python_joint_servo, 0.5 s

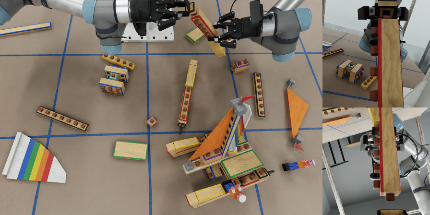R joints 18 -50 83 17 97 -154, 301 120 346, 7 99 9, -97 5 25, 31. L joints -34 -95 -91 -206 -126 -29, 277 239 214, -13 -93 -34, -97 5 25, 44. Camera 851 -9 816, -41 6 -91, 5 100 5
right.servo_j([0.315, -0.871, 1.448, 0.293, 1.693, -2.688])
right.gripper.move(0.031)
left.servo_j([-0.590, -1.662, -1.596, -3.595, -2.201, -0.510])
left.gripper.move(0.044)

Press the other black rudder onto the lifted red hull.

right.servo_j([0.307, -0.858, 1.427, 0.305, 1.686, -2.691])
right.gripper.move(0.000)
left.gripper.move(0.004)
